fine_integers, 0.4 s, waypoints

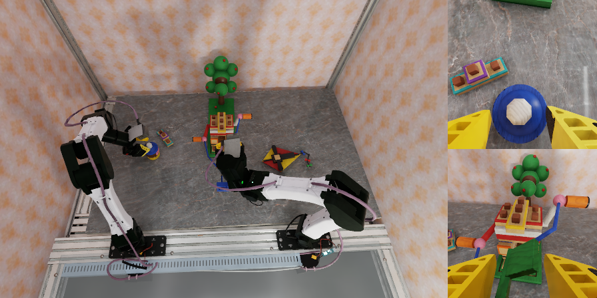R 297 -36 205, 96 10 -25, 10 -99 1, 46. L 388 299 88, 15 -69 -71, -98 -21 -1, 51. Camera -175 4 956, 52 -3 -85, -5 -100 0
29731,-3570,20462,-24325,-1330,-18898,4557,38842,29893,8776,19671,-16007,8183,5098

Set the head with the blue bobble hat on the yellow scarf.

29729,-3577,20465,-24328,-1317,-18892,4536,39037,29384,8144,19703,-16028,8225,5148
